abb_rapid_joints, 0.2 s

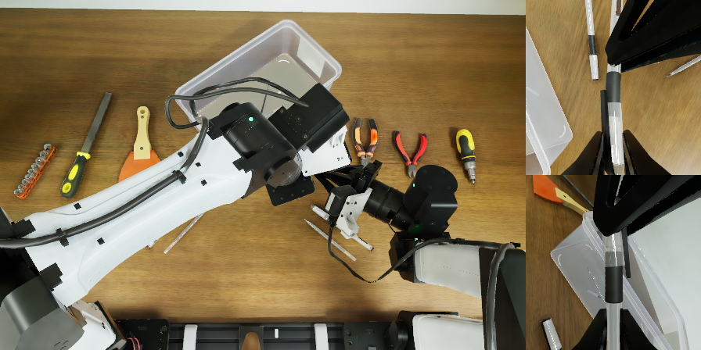R joints -1 86 10 59 -56 -67, 281 -109 137, 53 83 -16, 59 -22 78, 10. L joints -51 101 85 -55 -5 21, 266 -52 169, 27 -21 -94, -92 -34 -19, 12. Camera 39 -1 747, 36 -1 -93, 1 -100 1
T_ROB_R: MoveAbsJ [-0.7,86.0,10.0,59.0,-56.2,-66.8], vmax, fine, tool0;
T_ROB_R: g_MoveTo 10.2;
T_ROB_L: MoveAbsJ [-51.5,101.0,84.7,-54.6,-4.5,21.0], vmax, fine, tool0;
T_ROB_L: g_MoveTo 12.3;

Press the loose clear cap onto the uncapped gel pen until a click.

T_ROB_R: MoveAbsJ [1.3,84.1,10.2,58.3,-62.6,-67.2], vmax, fine, tool0;
T_ROB_R: g_MoveTo 0.0;
T_ROB_L: MoveAbsJ [-54.7,98.8,80.6,-49.9,-8.2,25.0], vmax, fine, tool0;
T_ROB_L: g_MoveTo 0.0;
